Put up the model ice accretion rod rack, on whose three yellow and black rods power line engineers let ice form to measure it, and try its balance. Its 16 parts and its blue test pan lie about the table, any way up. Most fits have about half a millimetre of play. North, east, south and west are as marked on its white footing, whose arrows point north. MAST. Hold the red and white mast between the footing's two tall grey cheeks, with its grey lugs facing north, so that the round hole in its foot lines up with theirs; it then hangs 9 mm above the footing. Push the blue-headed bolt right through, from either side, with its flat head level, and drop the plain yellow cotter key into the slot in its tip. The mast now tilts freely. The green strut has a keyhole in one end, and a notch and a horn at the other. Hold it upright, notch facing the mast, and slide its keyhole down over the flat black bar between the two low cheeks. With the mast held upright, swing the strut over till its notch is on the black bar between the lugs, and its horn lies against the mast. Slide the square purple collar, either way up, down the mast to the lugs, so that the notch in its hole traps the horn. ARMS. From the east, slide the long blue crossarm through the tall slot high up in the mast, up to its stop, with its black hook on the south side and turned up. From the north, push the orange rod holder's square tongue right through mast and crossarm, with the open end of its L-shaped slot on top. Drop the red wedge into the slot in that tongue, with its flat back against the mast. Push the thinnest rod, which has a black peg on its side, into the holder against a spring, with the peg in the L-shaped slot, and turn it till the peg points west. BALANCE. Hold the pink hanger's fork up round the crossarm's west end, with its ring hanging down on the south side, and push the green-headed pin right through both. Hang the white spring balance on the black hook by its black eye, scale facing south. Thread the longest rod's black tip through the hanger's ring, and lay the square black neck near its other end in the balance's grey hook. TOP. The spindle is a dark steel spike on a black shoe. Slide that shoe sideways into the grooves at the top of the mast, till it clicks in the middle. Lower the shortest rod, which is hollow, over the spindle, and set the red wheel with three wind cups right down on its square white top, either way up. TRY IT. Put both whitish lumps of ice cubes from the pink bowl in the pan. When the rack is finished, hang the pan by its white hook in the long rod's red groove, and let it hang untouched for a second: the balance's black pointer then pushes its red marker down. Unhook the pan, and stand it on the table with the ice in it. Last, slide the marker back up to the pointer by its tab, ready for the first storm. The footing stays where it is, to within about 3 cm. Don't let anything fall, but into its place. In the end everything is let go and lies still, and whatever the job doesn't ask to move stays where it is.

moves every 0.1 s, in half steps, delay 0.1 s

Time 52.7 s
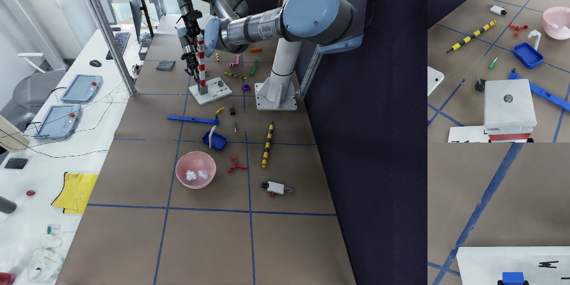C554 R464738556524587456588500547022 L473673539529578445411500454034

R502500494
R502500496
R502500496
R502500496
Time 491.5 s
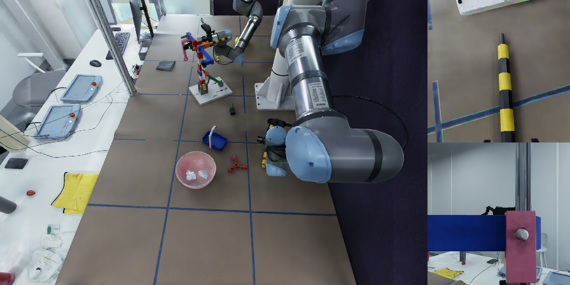C554 R446682565411498455455499589018 L567732413515587548595500470044

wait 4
L506508504
L514518507
L518520507
L522524509
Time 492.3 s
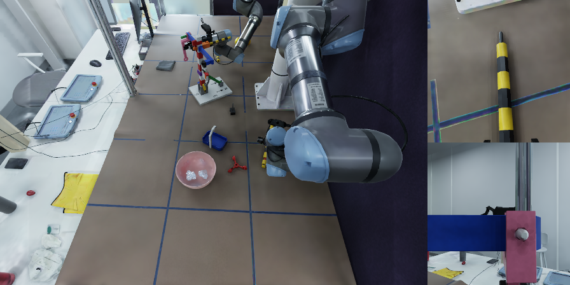C554 R446682565411498455455499589018 L568733413515587547595500470044

L525526511
L525526511
L525526511
L522526509
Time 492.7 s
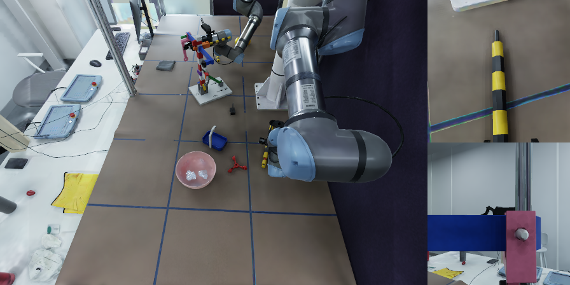C554 R446682565411498455455499589018 L570736414515587547595500470044

L522524509
L518520507
L516518507
L514518505
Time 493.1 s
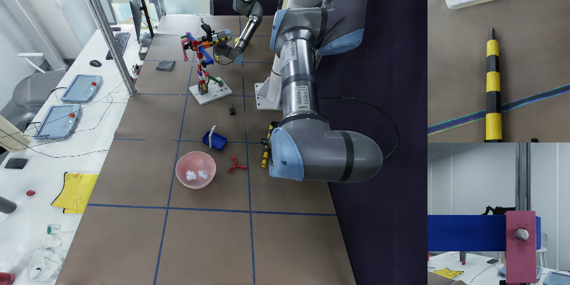C554 R446682565411498455455499589018 L573739414515587547595500470044

L512518505
L510516505
L508516506
L508514506
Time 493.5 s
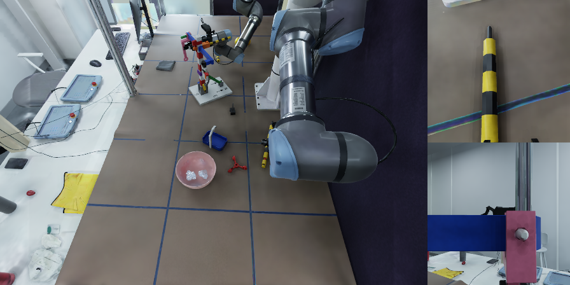C554 R446682565411498455455499589018 L574741415515587547595500470044

L506512504
L506510504
L506510504
L506508504
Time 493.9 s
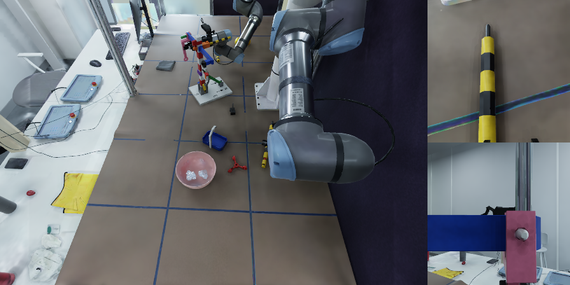C554 R446682565411498455455499589018 L575742415515587547595500470044

L506508504
L504508504
L504506504
L502506502
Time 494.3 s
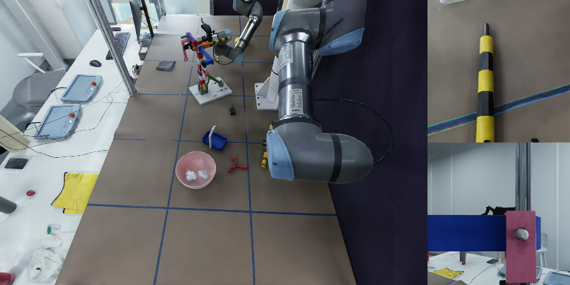C554 R446682565411498455455499589018 L576744415515587547595500470044

L502506502
L502506502
L502506502
L500508502
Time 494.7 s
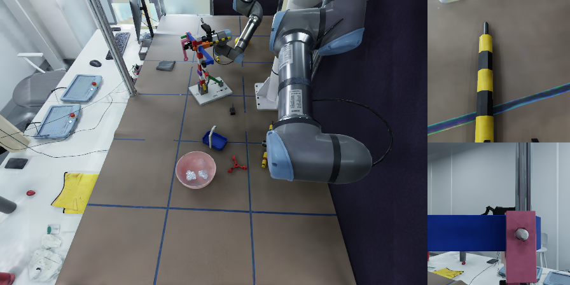C554 R446682565411498455455499589018 L576744415515587547595500470044

L500508502
L500508502
L500506502
L500504502
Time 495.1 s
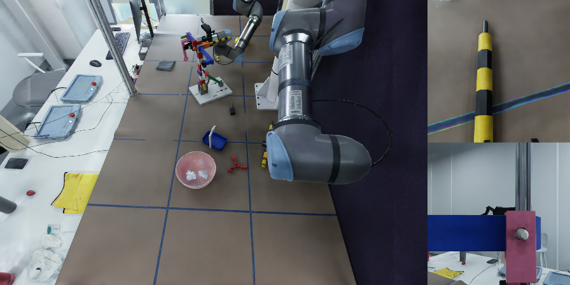C554 R446682565411498455455499589018 L576745415515587547595500470044

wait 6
L500502502
L500504502
L500506502
L500506502
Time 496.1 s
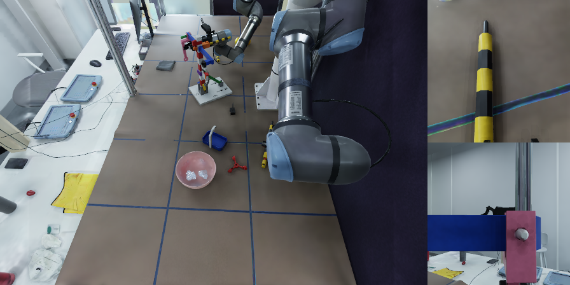C554 R446682565411498455455499589018 L576746416515587548595500470044

L502506502
L498504502
L496504502
L494504502
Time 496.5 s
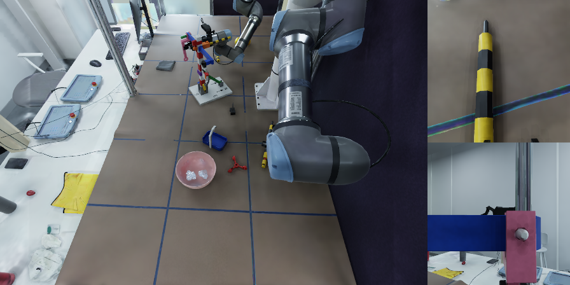C554 R446682565411498455455499589018 L576746416515587548595500470044

L492504504
L492504504
L492504504
L492504502
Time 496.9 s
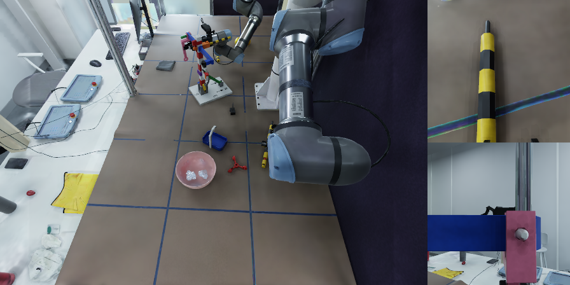C554 R446682565411498455455499589018 L575747417515586548595500470044

L492504502
L492504500
L492504500
L492504498
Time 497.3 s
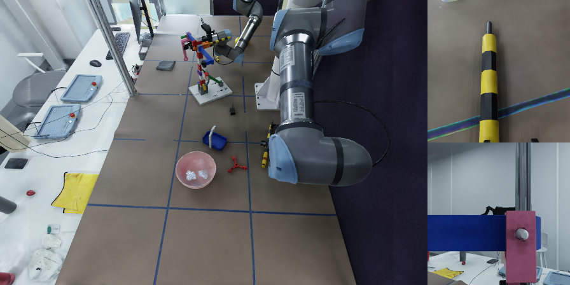C554 R446682565411498455455499589018 L574747418515586548595500470044

L490504499
L490504499
L490504499
L492504496
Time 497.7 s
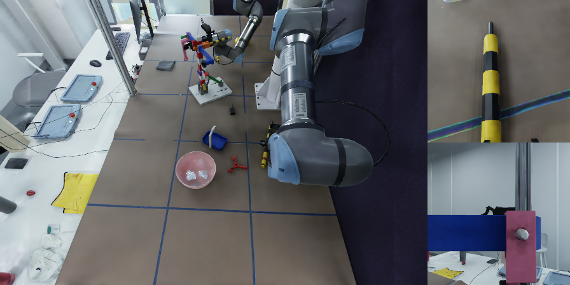C554 R446682565411498455455499589018 L573747418515586548595500470044

L492504496
L494504496
L494504496
L496504496
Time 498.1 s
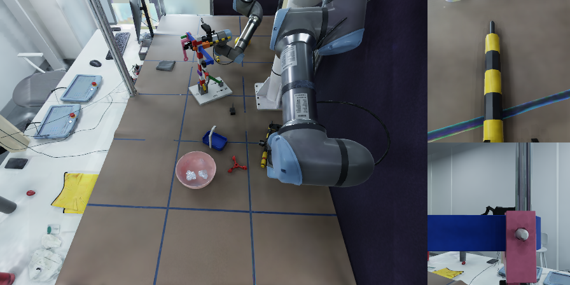C554 R446682565411498455455499589018 L572747418515586548595500470044

L498504496
L498504496
L500504496
L500500500
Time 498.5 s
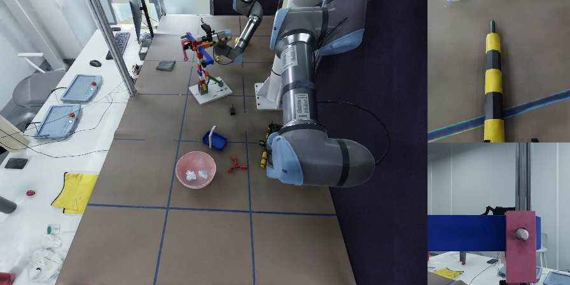C554 R446682565411498455455499589018 L572747418515586548595500470044

hold
L500498500
L500496500
L500494498
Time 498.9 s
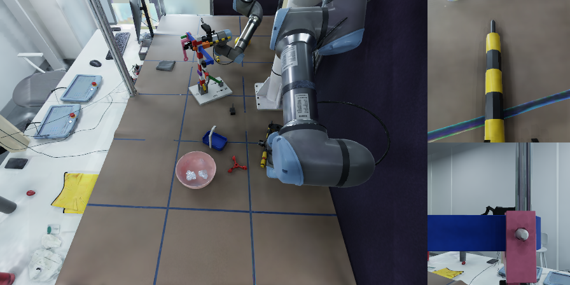C554 R446682565411498455455499589018 L572747418515586548595500470044

L500494498
L498496496
L498498496
hold
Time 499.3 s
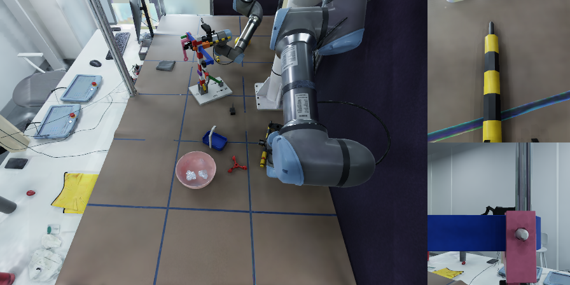C554 R446682565411498455455499589018 L572746418515586548595500470044

hold
hold
hold
hold
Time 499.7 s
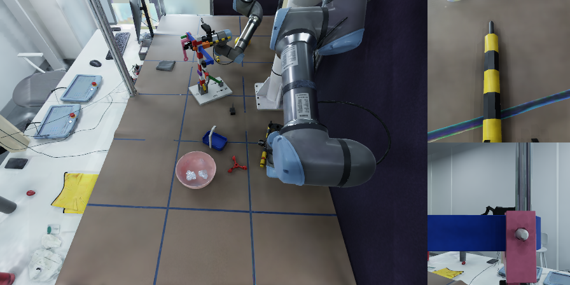C554 R446682565411498455455499589018 L572746418515587548595500470044

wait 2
L500492498502500500506
L498484492502500500506
L487480491502500500506
L480480491502500500506
L474482491
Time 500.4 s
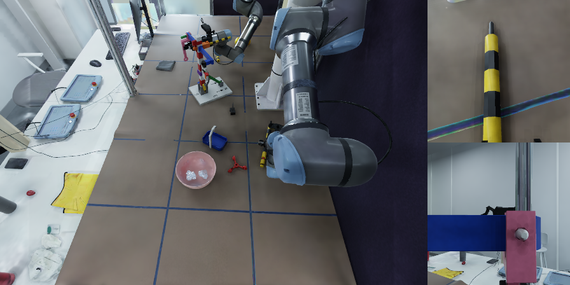C554 R446682565411498455455499589018 L571745417515586548595500470050

L472492497
L474500503
L478508507
L482512509
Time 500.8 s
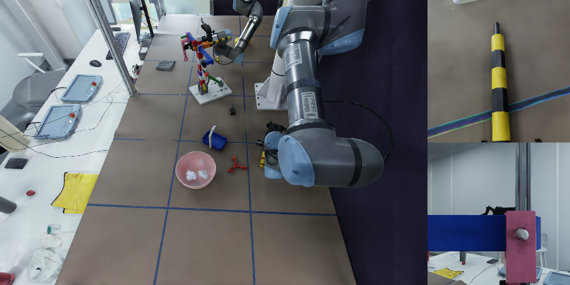C554 R446682565411498455455499589018 L568743416515586548595500470050

L489514511
L495516512
L499518512
L501518512
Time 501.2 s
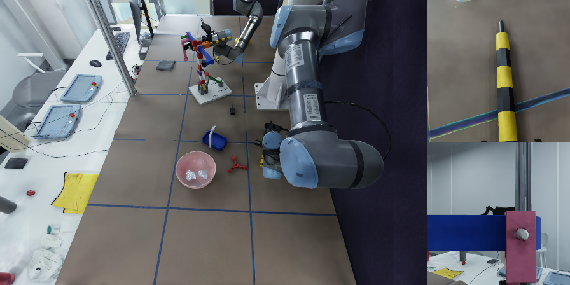C554 R446682565411498455455499589018 L566745417515586548595500470050

L503516510
L503516510
L503514510
L503514510
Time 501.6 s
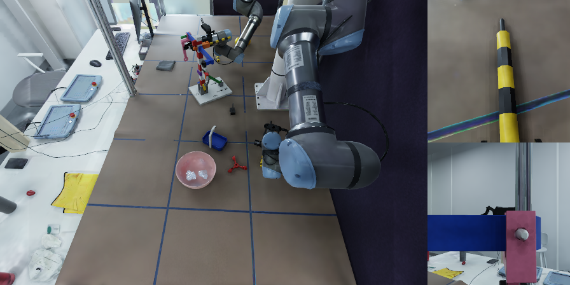C554 R446682565411498455455499589018 L566747418515586548595500470050

L502512508
L502512508
L502510506
L502508506
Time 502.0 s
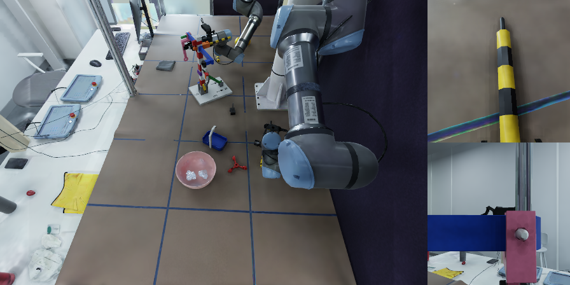C554 R446682565411498455455499589018 L566748419515586548595500470050

L502508506
L502508508
L502508508
L502510508
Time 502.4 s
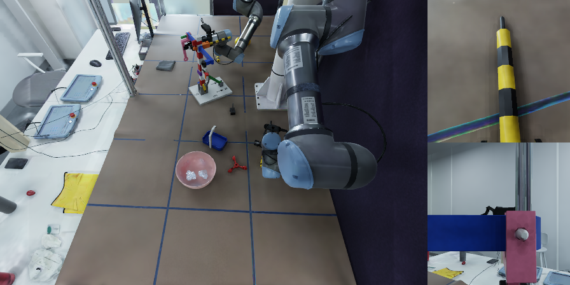C554 R446682565411498455455499589018 L567749420515586548595500470050

L504510508
L504510506
L504510506
L502508506
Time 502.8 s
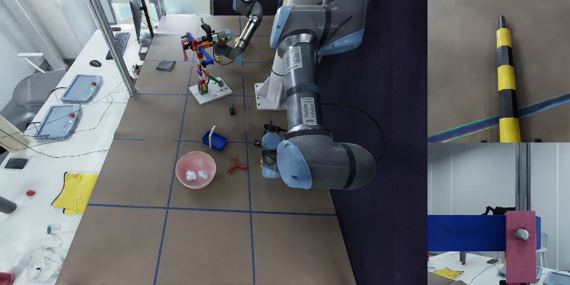C554 R446682565411498455455499589018 L567750420515586548595500470050

L502506506
L502506506
L502504504
L502504504
L500502504
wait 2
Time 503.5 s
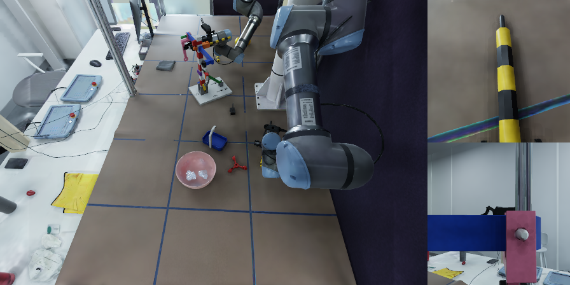C554 R446682565411498455455499589018 L567751421515586548595500470050

hold
hold
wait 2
L500500498498500500460
L500500498498500500460
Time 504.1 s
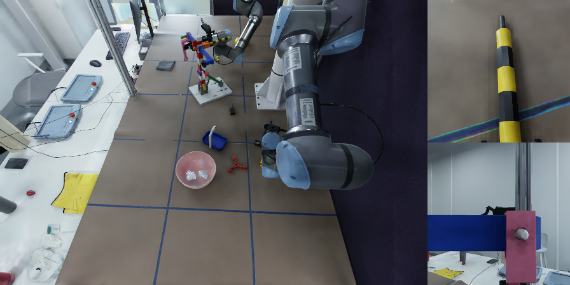C554 R446682565411498455455499589018 L567751421515586548595500470050

L500500498500500500460
hold
L500498498500500500464
L500498498500500500478
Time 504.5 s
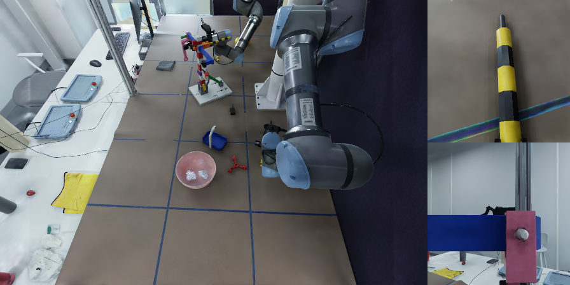C554 R446682565411498455455499589018 L567751421515586548595500470022

L500500498500500500478
L500500500500500500478
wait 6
L500490500
L500478500
L500452500
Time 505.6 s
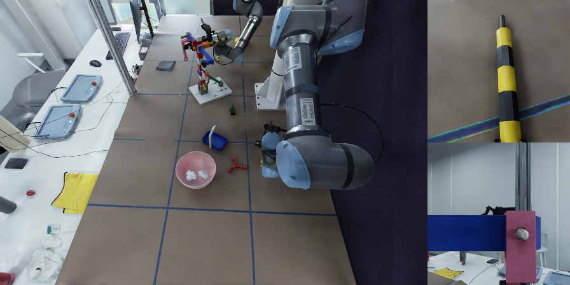C554 R446682565411498455455499589018 L567750421515586548595500470022

L500430498
L500412498
L500400498
L500410498
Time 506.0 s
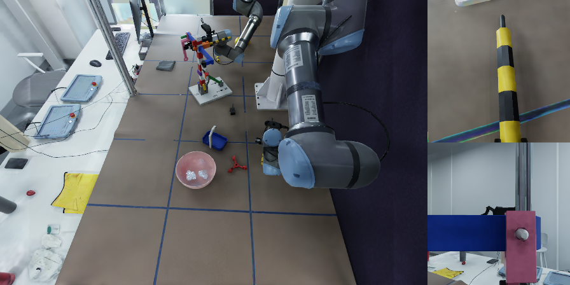C554 R446682565411498455455499589018 L567743421515586548595500470022

L500422498
L500446498
L500466498
L500482498
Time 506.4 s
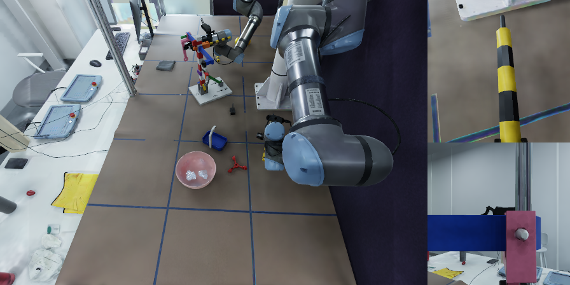C554 R446682565411498455455499589018 L567734421515586548595500470022

L500492498
hold
hold
hold
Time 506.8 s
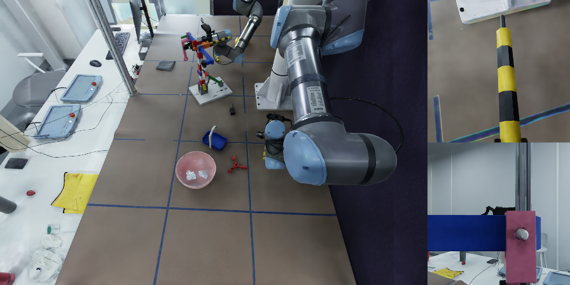C554 R446682565411498455455499589018 L567732421515586548595500470022

hold
hold
hold
hold
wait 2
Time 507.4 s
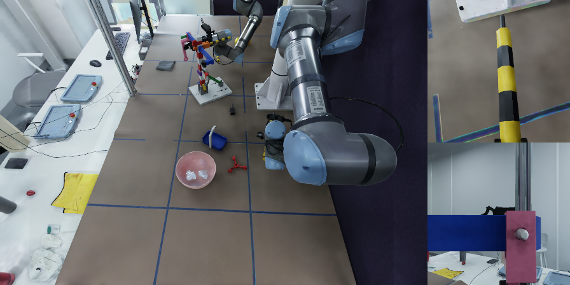C554 R446682565411498455455499589018 L567732421515586548595500470022

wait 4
L494496506502496498490
L477492521506490496490
L450480545514478493490
L413468569522466491490
L375448593531456486490
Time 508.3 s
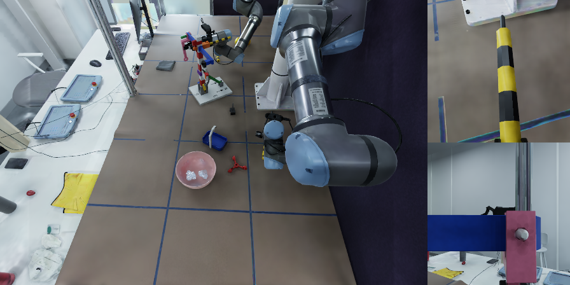C554 R446682565411498455455499589018 L565731423515585551596499474022

L335422609539450484490
L300394615547448483490
L336408587537460488490
L316384580540464490490
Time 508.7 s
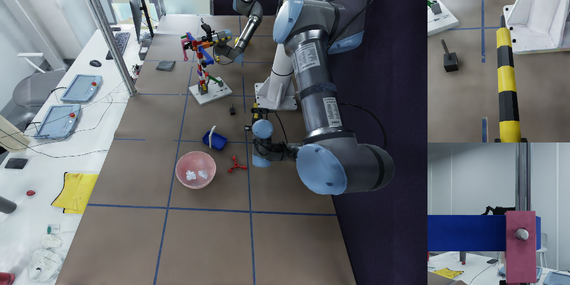C554 R446682565411498455455499589018 L547723436508575565600496493022

L301360567540468492490
L340384548532476494490
L322358537534478494490
L317338524532482496490
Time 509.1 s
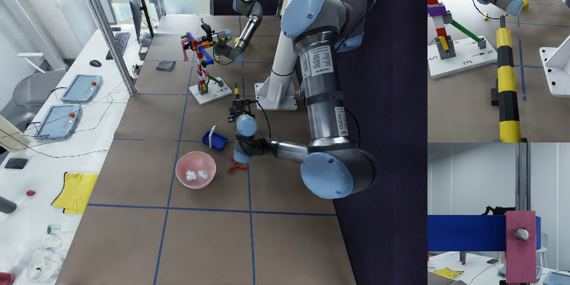C554 R446682565411498455455499589018 L525709445501564577600492506022

L308316508530484498490
L350350500522488501490
L359348487518490501490
L377358478514494503490
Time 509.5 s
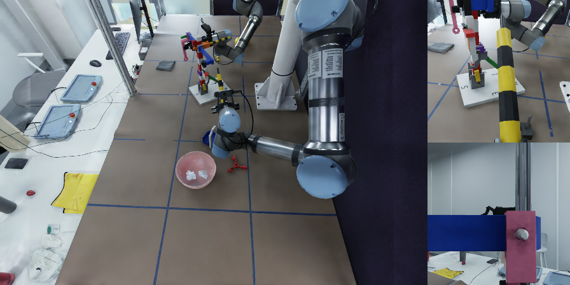C554 R446682565411498455455499589018 L504689447496554584599490511022

L392370474510494503490
L415394476506496504490
L443428481
L467458488
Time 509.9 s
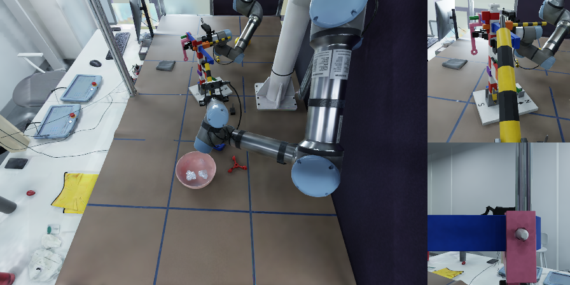C554 R446682565411498455455499589018 L491674444493549587599491513022

L484478493
L492490496
L496496496
hold
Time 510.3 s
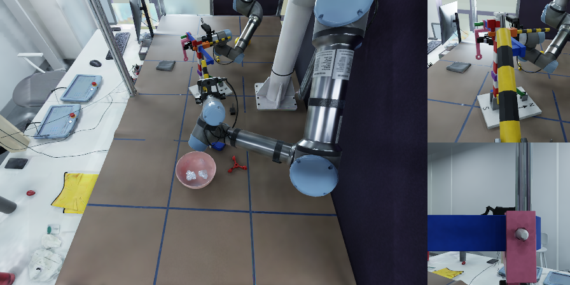C554 R446682565411498455455499589018 L488670443492549587599491514022

hold
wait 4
L494508508500500496490
L477530527497500488490
L453560557495502474490
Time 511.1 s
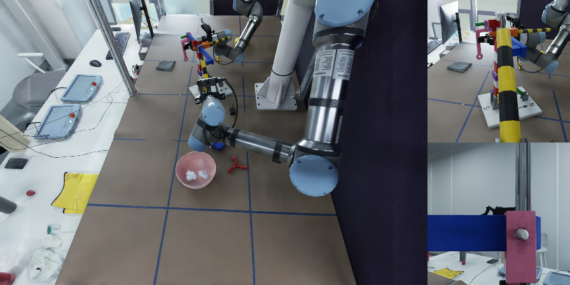C554 R446682565411498455455499589018 L488670443492549587599491514022

L429594598488502461490
L409622641483502445490
L402638683478502433490
L422610656481502445490
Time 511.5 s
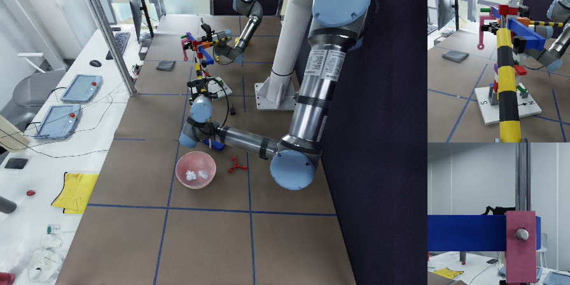C554 R446682565411498455455499589018 L480680453500553585596478514022

L430608684479502441490
L441600709477502437490
L453594741472502431490
L468570698477502445490
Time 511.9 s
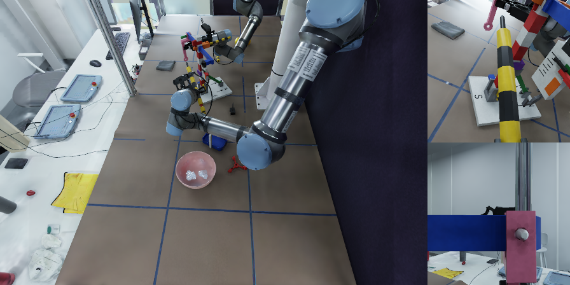C554 R446682565411498455455499589018 L470694474515559580588455517022

L483556703477502445490
L498542694477502449490
L506532682478502453490
L510520650482502463490
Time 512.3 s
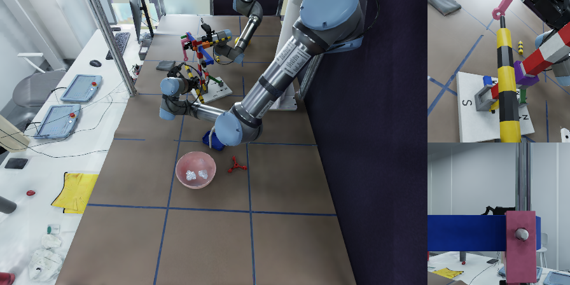C554 R446682565411498455455499589018 L467702499529561574575438521022

L511512604487502475490
L509506564491502484490
L508504536496500492490
L505502518
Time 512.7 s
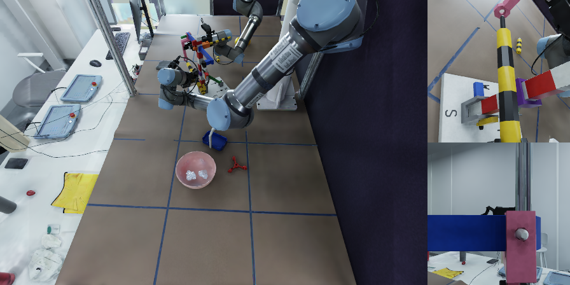C554 R446682565411498455455499589018 L467703513537561570567430525022

L505502510
L504500506
L502500506
hold
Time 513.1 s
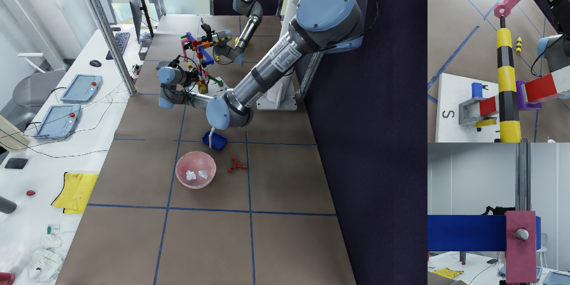C554 R446682565411498455455499589018 L468704514538561569566430526022

hold
hold
hold
hold
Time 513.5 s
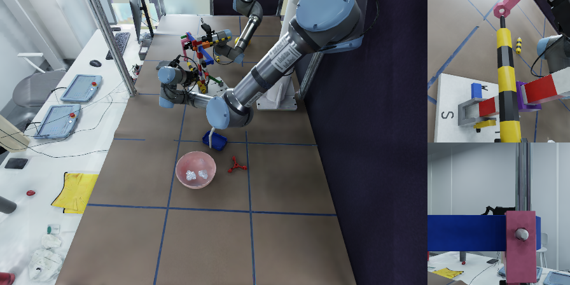C554 R446682565411498455455499589018 L468704515538561569566430526022

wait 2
L500500502
L500500504
L500500506
L500500506500498500490
L498502508
L498502508
L498502508
L498502508
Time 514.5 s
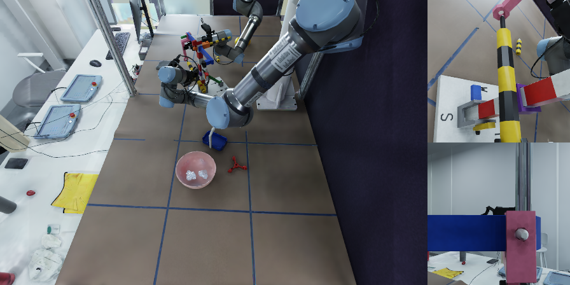C554 R446682565411498455455499589018 L468703516537561570566430526022

L498502508
L498502508500498500490
L498502508
L498502508
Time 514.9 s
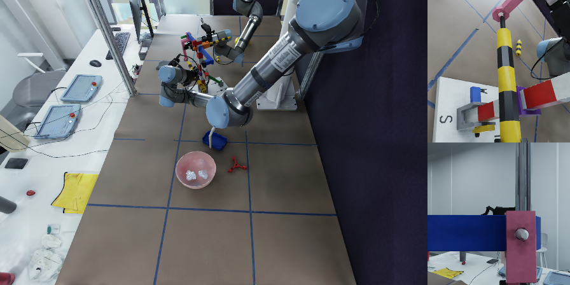C554 R446682565411498455455499589018 L468703517537561570566430526022

L498502508
L496502508
L496502508
L496504506
